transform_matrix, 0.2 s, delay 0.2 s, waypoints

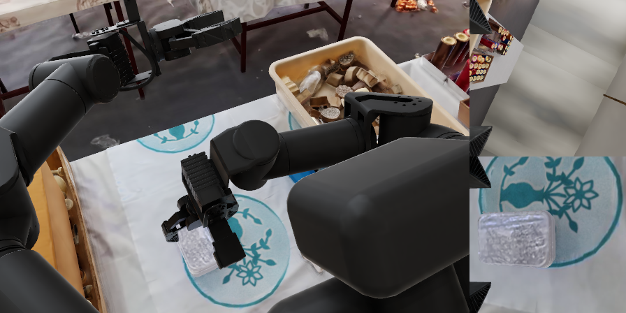R 369 104 99, 20 2 -98, -9 100 0, 108. L 573 -71 449, 0 -100 10, -90 4 44, 108. Camera -15 168 880, 55 -21 -80, -36 -93 0
right matrix: -0.977 -0.087 0.195 0.369 -0.085 0.996 0.020 0.104 -0.196 0.003 -0.981 0.099; gripper: 0.108
left matrix: 0.439 -0.898 0.003 0.573 0.089 0.040 -0.995 -0.071 0.894 0.438 0.097 0.449; gripper: 0.108

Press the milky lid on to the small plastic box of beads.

done
